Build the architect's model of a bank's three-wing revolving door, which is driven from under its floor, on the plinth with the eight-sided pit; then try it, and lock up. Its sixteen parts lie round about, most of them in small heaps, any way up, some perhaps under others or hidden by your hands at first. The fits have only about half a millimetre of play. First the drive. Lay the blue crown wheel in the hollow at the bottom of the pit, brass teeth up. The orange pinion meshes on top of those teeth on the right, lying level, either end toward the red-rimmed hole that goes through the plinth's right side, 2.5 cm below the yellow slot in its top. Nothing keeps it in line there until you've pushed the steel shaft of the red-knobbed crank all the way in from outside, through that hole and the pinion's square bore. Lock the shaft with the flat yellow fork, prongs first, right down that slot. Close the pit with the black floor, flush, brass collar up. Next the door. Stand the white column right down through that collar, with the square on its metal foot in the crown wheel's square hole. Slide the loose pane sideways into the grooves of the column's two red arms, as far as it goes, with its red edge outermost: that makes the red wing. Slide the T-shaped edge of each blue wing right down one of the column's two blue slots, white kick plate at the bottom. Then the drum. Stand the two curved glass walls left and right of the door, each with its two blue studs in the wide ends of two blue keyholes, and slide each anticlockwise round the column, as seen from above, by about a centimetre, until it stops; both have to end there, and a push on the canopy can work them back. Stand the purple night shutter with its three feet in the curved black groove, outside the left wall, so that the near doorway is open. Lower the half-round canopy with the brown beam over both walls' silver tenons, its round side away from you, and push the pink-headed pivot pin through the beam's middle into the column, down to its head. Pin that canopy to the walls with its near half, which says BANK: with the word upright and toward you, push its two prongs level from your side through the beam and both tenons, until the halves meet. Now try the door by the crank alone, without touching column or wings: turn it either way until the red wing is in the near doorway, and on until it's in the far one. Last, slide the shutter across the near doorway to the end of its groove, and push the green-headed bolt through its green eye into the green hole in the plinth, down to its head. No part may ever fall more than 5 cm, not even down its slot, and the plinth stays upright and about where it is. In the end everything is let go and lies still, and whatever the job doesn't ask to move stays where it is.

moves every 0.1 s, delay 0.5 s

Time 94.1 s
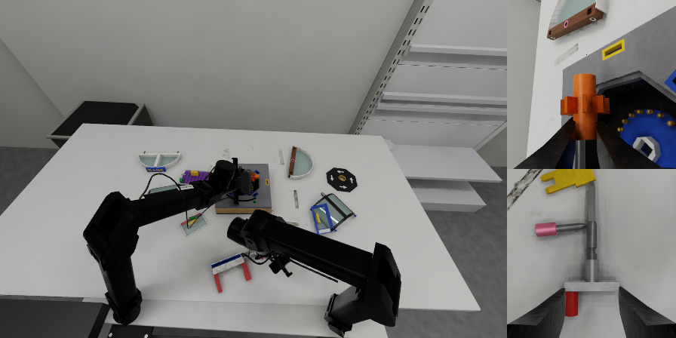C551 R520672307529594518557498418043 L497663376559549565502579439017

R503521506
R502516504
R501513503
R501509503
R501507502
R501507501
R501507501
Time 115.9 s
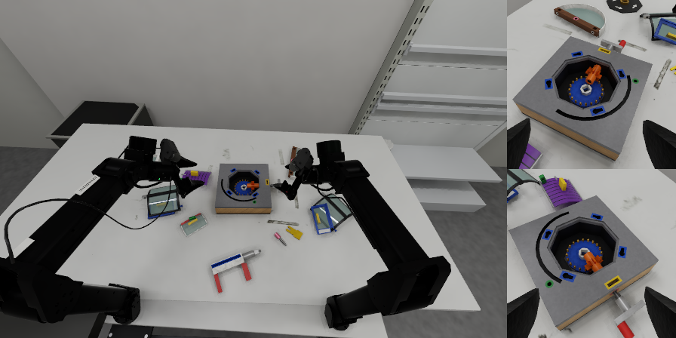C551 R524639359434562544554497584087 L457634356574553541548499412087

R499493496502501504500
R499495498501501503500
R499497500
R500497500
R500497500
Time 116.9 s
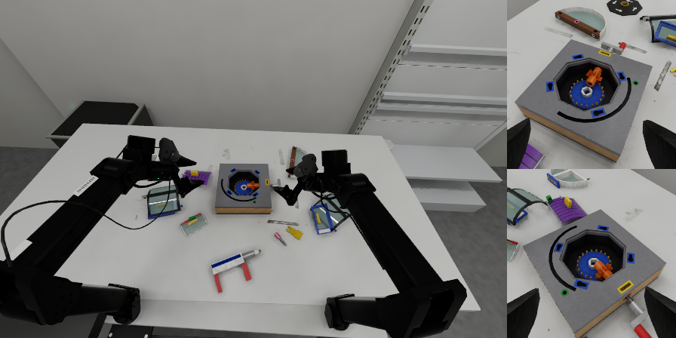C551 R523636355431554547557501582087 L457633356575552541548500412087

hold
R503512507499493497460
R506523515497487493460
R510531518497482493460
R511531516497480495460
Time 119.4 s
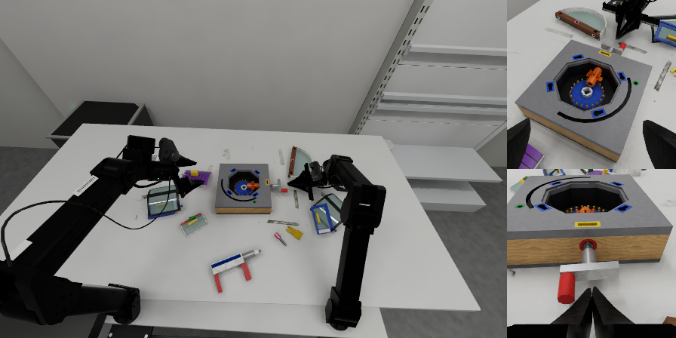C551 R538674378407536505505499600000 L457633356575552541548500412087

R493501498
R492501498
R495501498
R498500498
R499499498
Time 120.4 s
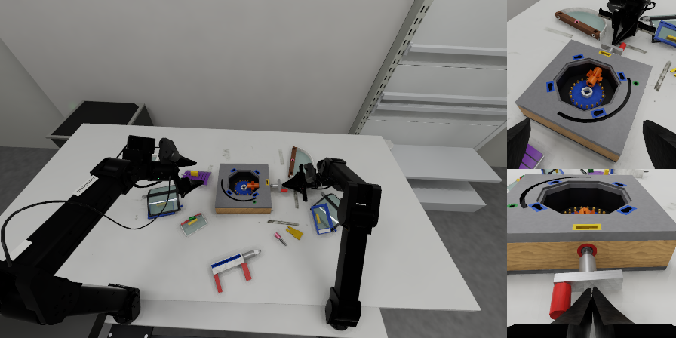C551 R533677378407535505505498600000 L457633356575552541548500412087

hold
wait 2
R498500500
R497500500
R495500500
R495500500
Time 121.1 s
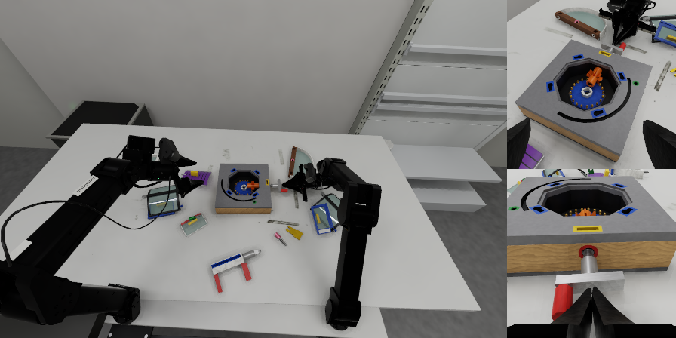C551 R532676378406535504505500600000 L457633356575552541548500412087

R495500501
R494500501
R494500500
R494500500
R495500500500500500500
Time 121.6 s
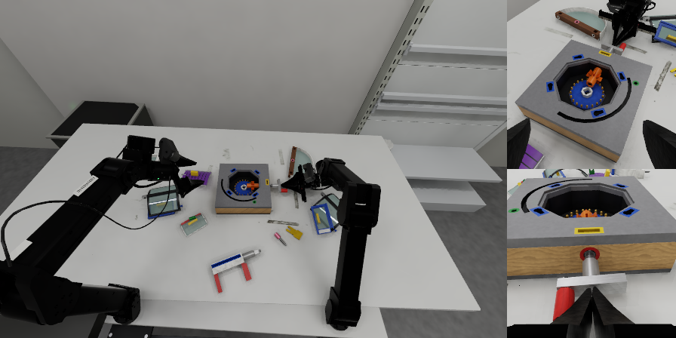C551 R531676377406535504505500600000 L457633356575552541548500412087

R495500500
R495500501
R494500501
R493500500
R492500500
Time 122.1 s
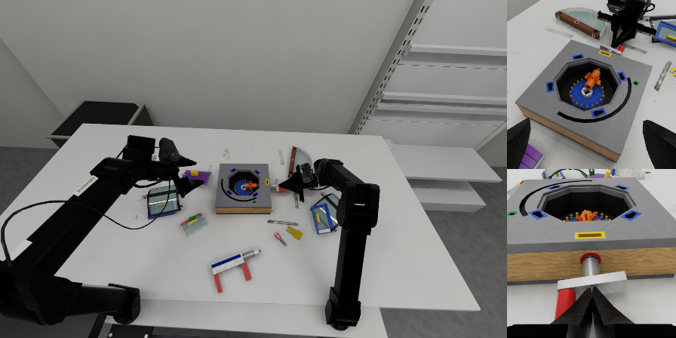C551 R529676377406535504505501600000 L457633356575552541548500412087

R490500500
R500500500500500500500
hold
hold
hold
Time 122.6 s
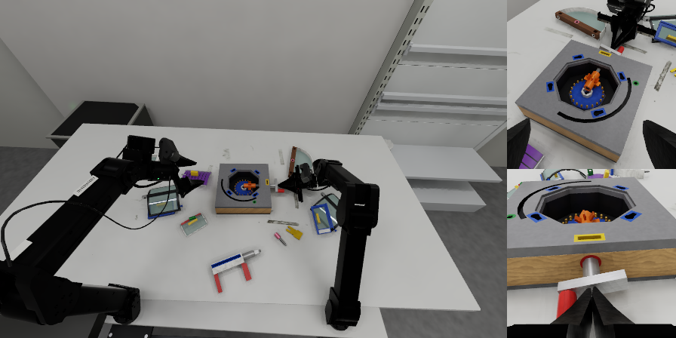C551 R528676377406535505506502600000 L457633356575552541548500412087

hold
R509498501
R518496501
R523485495498502496540
R521476489497503491540
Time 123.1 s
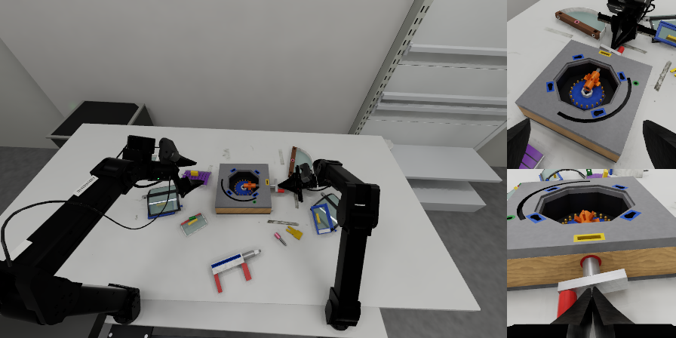C551 R528676377406535505507503600000 L457633356575552541548500412087

R505466483497505486540
R493465480496508483540
R486468480496512484540
R486470482497515486527
R490471484498519490511
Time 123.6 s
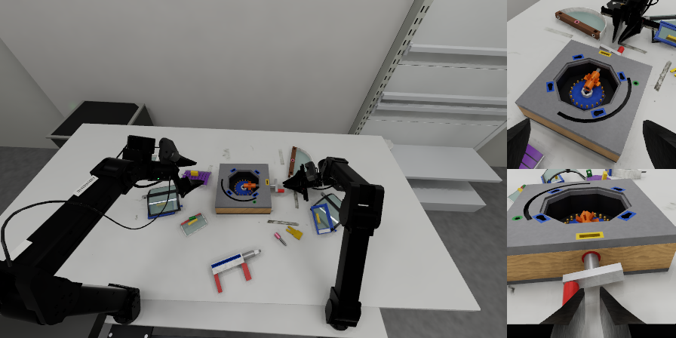C551 R534670375408538506507503600031 L457633356575552541548500412087

R491470485500521493500
R492470487502522497500
R493470488503522500500
R496470489504522503500
R497470489504521506500
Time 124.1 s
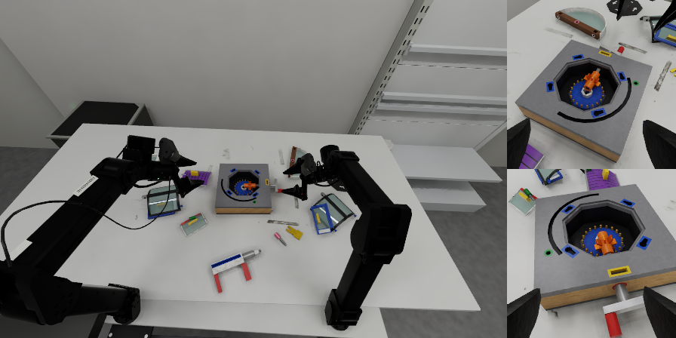C551 R527652364420557517524504597087 L457633356575552541548500412087

R500481497503515505500
R502492504502508502500
R504500506501504500500
R503500505501503499500
R503500505501503499500
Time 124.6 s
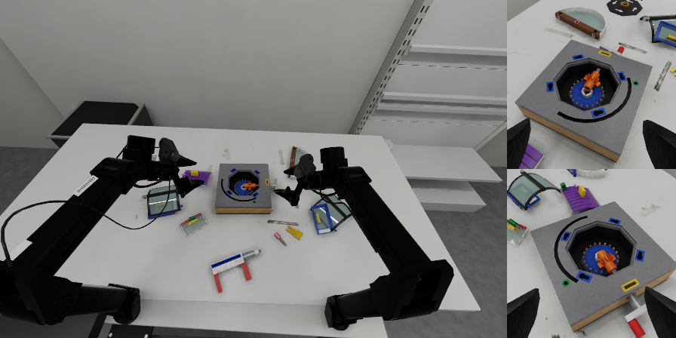C551 R522638354428555542551501586087 L457633356575552541548500412087

R503500505501503499500
R502499504
R502499502
hold
hold
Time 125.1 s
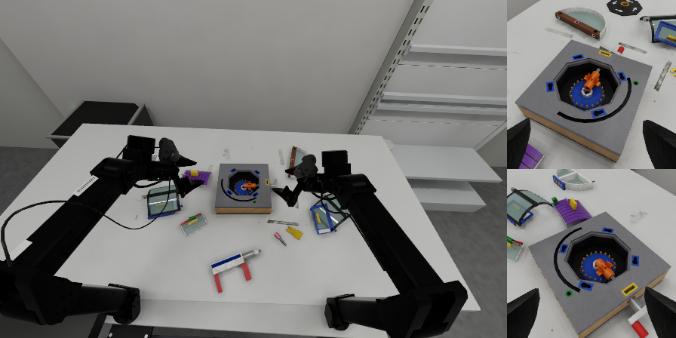C551 R522636354430554546556502583087 L457633356575552541548500412087

hold
R513507496500500498469
R524515491500501495469
R528519486499500494482
R527519483499499494500
R526520480499498494500
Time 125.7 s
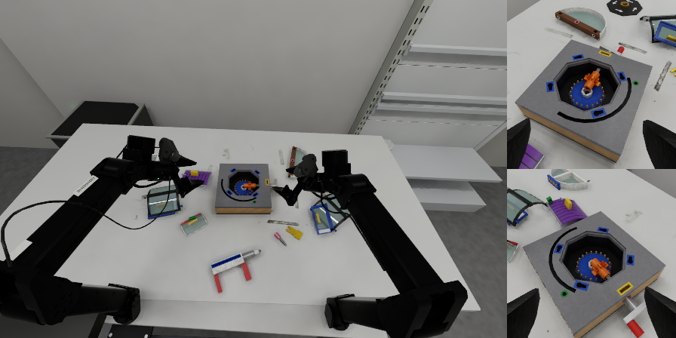C551 R523636355431554548557500582087 L457633356575552541548500412087

R525519479499498495500
R523519478498498495500
R521519476498497496500
R520519475498497496500
R517520474498497497500
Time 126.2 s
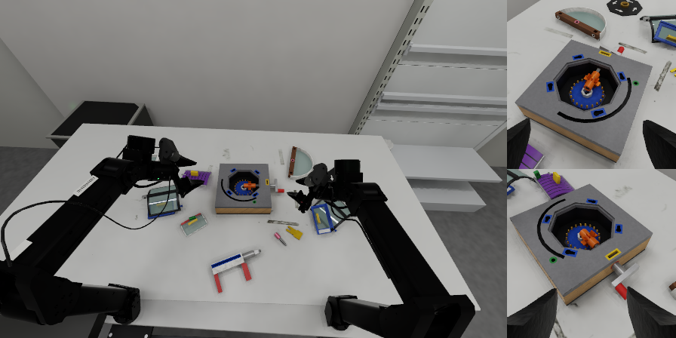C551 R536644350438561549560497580056 L457633356575552541548500412087

R515520472498497497500
R514520472498497498500
R511520471499497499500
R507521472499497499500
R505518475499497500500
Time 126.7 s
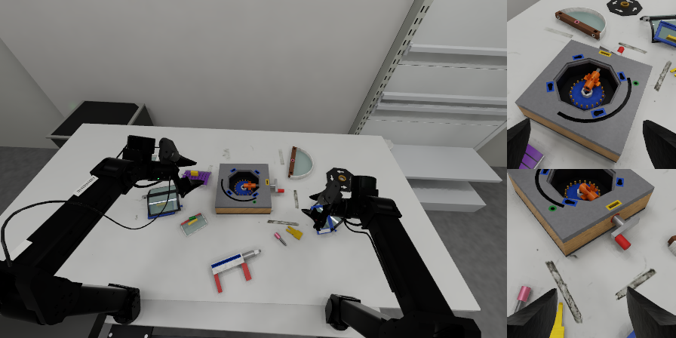C551 R548654340443567547560495580056 L457633356575552541548500412087

R503512481499497500500
R496511488500497501500
R492512493500497501500
R492511496
R493508498
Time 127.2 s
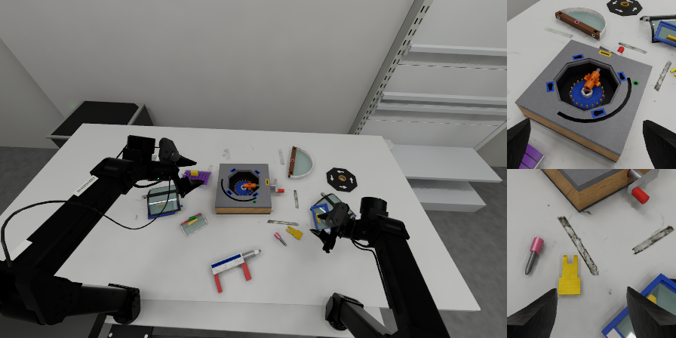C551 R555665327446571544559495581056 L457633356575552541548500412087

R494507498
R495506498
R496506498
R496506497
R495506497
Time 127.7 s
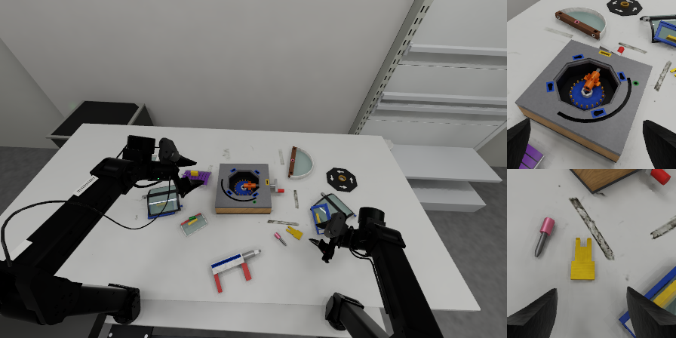C551 R553672324445572543557495582056 L457633356575552541548500412087

R496504498
R498501499
hold
R498499498
R498499498
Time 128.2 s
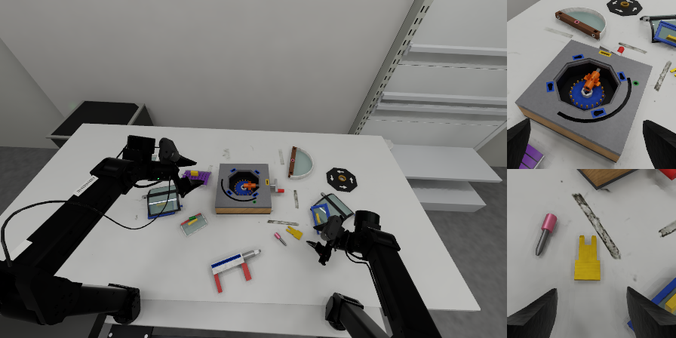C551 R551675323445571543557495582056 L457633356575552541548500412087

R498500498
R499500498
hold
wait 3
R492509505498500502500
R485519511496500503500
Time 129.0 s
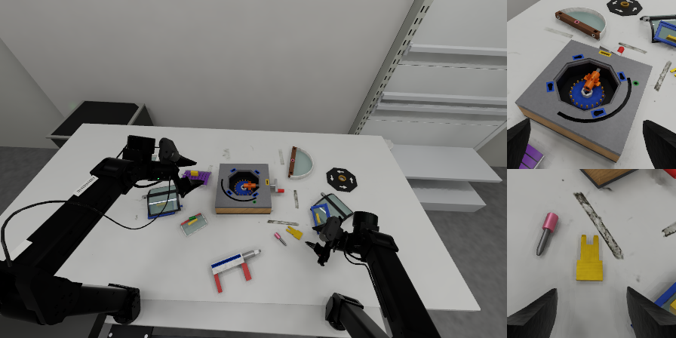C551 R551675323444571542557495582056 L457633356575552541548500412087

R485519513497501503500
R489515513
R493511511
R495509509
R497506506
R498505505
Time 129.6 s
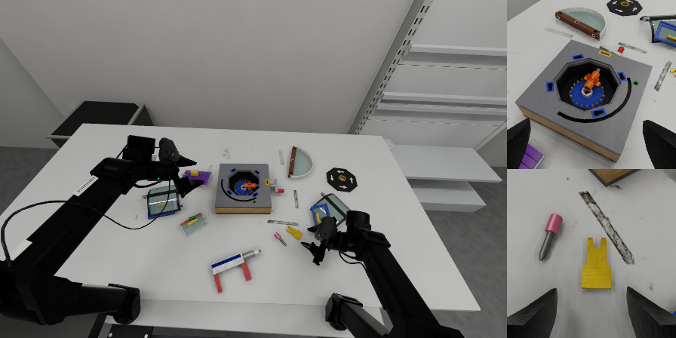C551 R546680325441571538556501583056 L457633356575552541548500412087

R499504504
R499504504
R500503503
R501503502
R501503501499501499460
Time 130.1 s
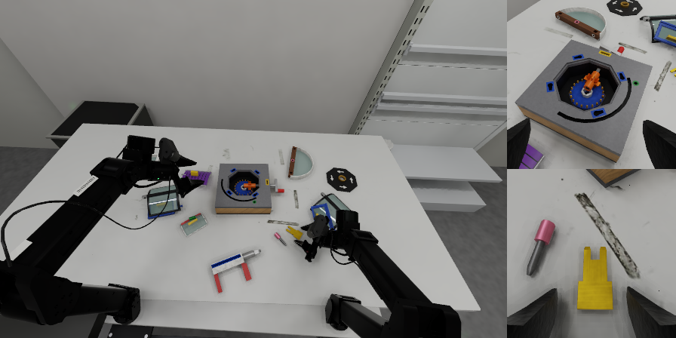C551 R543684328441571539556501583056 L457633356575552541548500412087

R501502501499501499460
R502503500499501499460
R502503500499501499471
R502502500499501499471
R502502500499501499471
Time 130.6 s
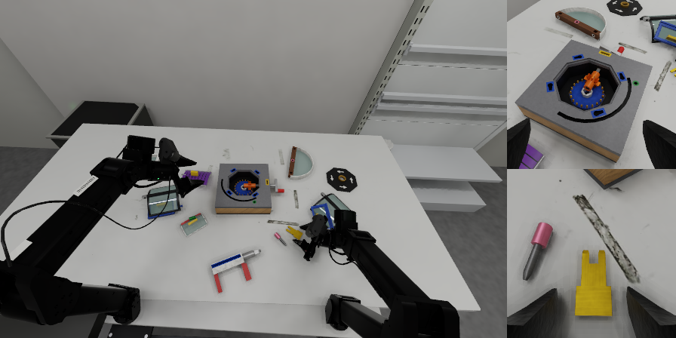C551 R543684329441570540556501583042 L457633356575552541548500412087

R502496500
R501488500
R501473500
R499460501
R497471501
R497488499
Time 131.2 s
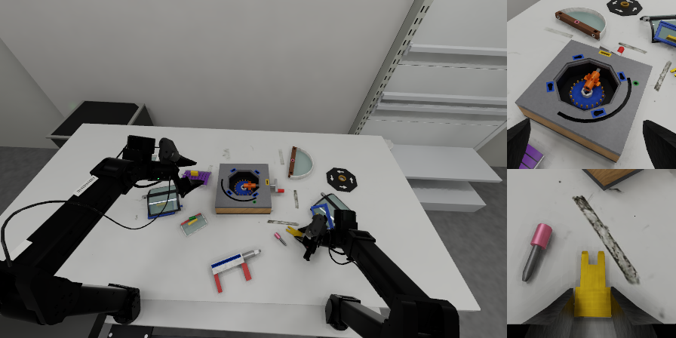C551 R543684329441571539557501582029 L457633356575552541548500412087

R497496499
R498495501
R498495502
R498495502
R498495502
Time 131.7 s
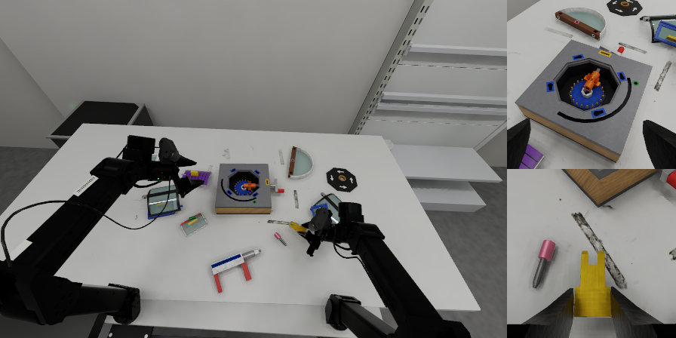C551 R544675328443572539558502582029 L457633356575552541548500412087

R498496501
R498497501
R499498501
hold
hold
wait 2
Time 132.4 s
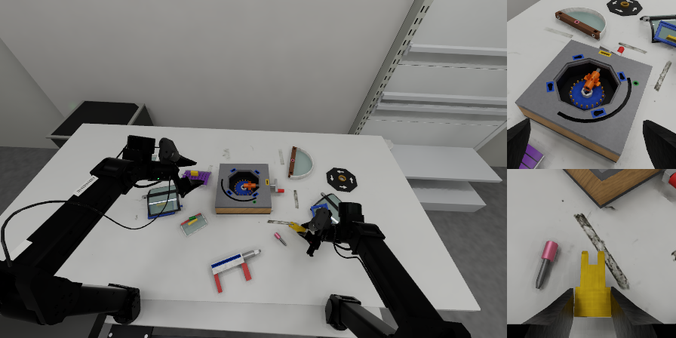C551 R543674329442572539558502582029 L457633356575552541548500412087

R499493507495504503490
R497486513489509506490
R495484515485513509490
R495485513482514509490
R495486513482514509490
R495487513482514509490
R495488514481514509490
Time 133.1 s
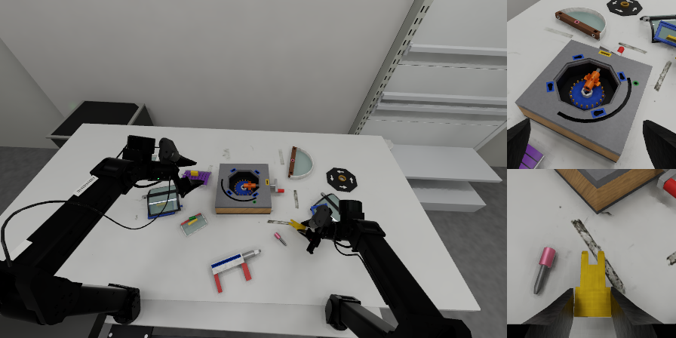C551 R543671332441571539561506579029 L457633356575552541548500412087

R495489514481514508490
R494490513482514508490
R494490513482514507490
R494490514481515507490
R494491514481515507490
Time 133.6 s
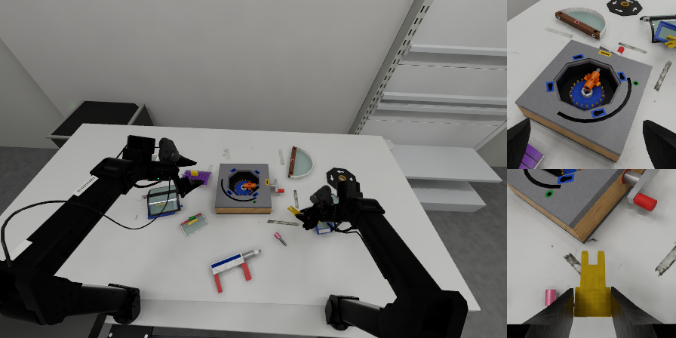C551 R541662341439572533573536558029 L457633356575552541548500412087

R494493513481514507490
R493493513481514506490
R493494513481514505490
R493495513481515505490
R493496513481515505490
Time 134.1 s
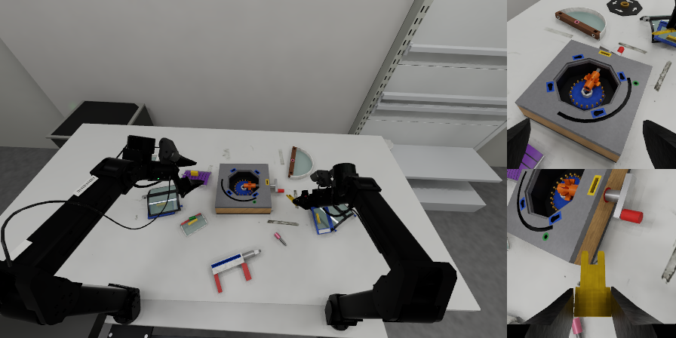C551 R539657349437572529577555532029 L457633356575552541548500412087

R493497512481514505490
R493498512481514505490
R493498512480515504490
R492499511480515504490
R492500511480514503490
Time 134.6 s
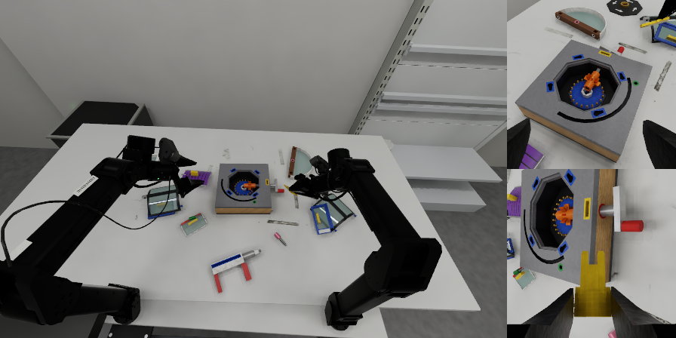C551 R535652357435572524574567499029 L457633356575552541548500412087

R492502511480514503490
R492503510480515503490
R492503509480515502490
R492503509480515502490
R491505508480515502490
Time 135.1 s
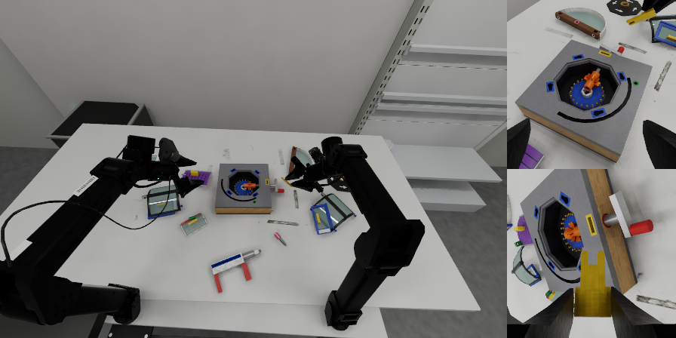C551 R532650364433572518565568466029 L457633356575552541548500412087

R492506508480515501490
R491506508480514501490
R492507507480514501490
R492509506479515500490
R492509505479515500490
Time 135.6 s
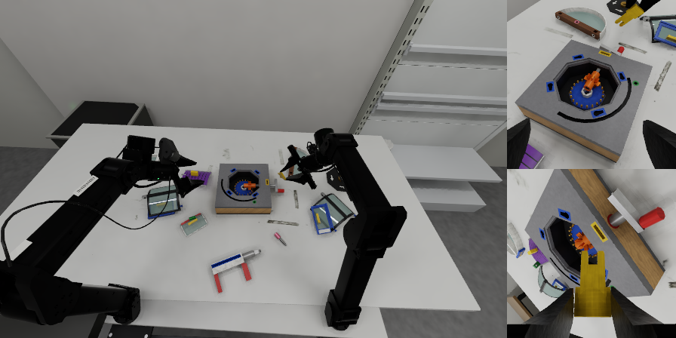C551 R527649370432572513550558436029 L457633356575552541548500412087

R491510504479515500490
R491511504479515500490
R492512503479515499490
R492512502479515499490
R492512502479515498490
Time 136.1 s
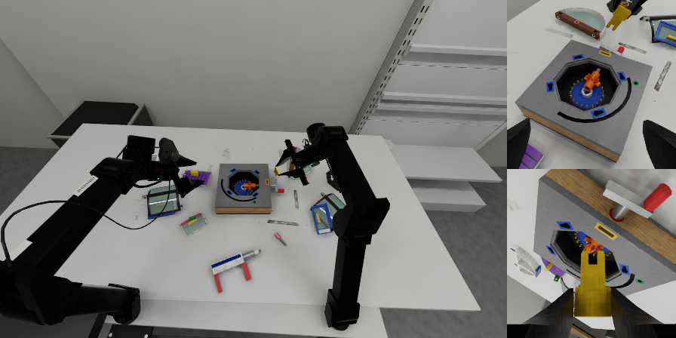C551 R523649374432572508531539414029 L457633356575552541548500412087

R492513501480514498490
R495512498484510498490
R499513498490505498490
R501513498495502498490
R502515498496501498490
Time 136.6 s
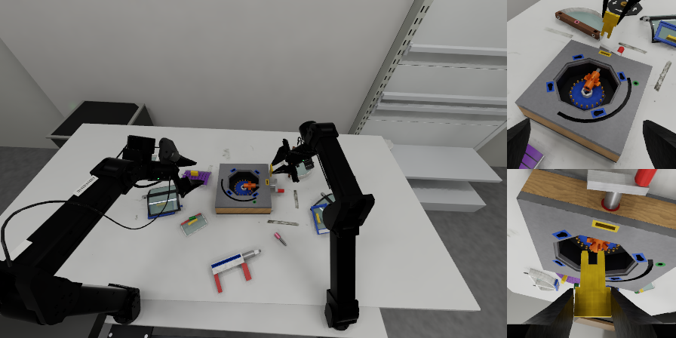C551 R518651378431572504510515402029 L457633356575552541548500412087

R502514499497501498490
R502511499
R502508499
R502506499
R502505499498501498490
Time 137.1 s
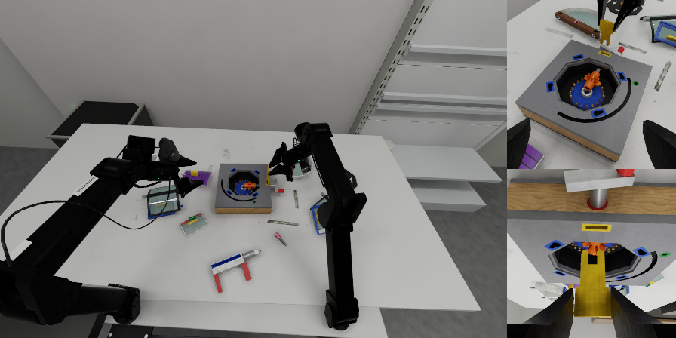C551 R516655377431573500502502400029 L457633356575552541548500412087

R502505498498501498490
R502505498498501498490
R502505498497501498490
R502504499
R502504499
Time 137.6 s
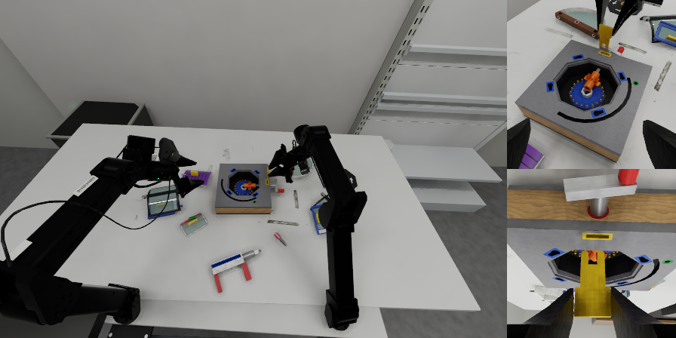C551 R516657378431573500502503400029 L457633356575552541548500412087

R502505500
R501504500
R501503500
R500501500
hold
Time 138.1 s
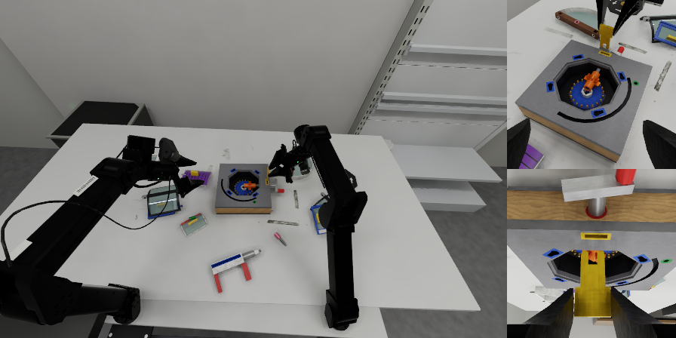C551 R517657377432573500502502400029 L457633356575552541548500412087

hold
hold
hold
hold
hold
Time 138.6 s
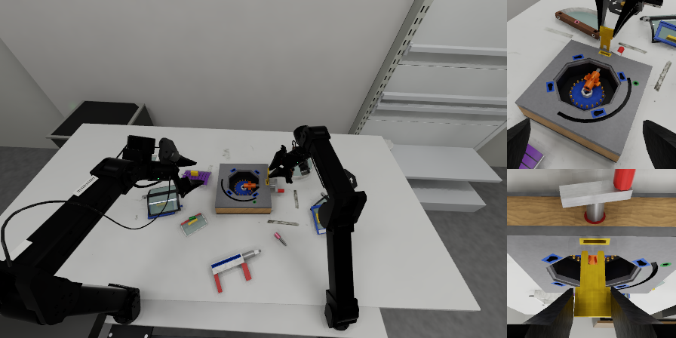C551 R517658377432574499502500400029 L457633356575552541548500412087

hold
R500501499
R500502499500501502490
hold
R499497500500501503490
R499496500500501503490
R499497499
R499496500
R499495500
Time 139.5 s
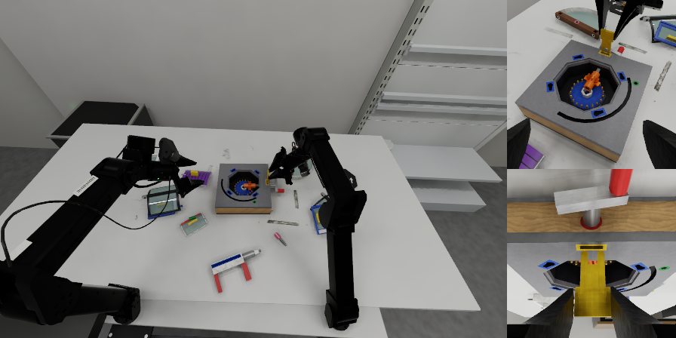C551 R517660377432574499501499400029 L457633356575552541548500412087

R499496499
R499496499
R500497500
hold
hold
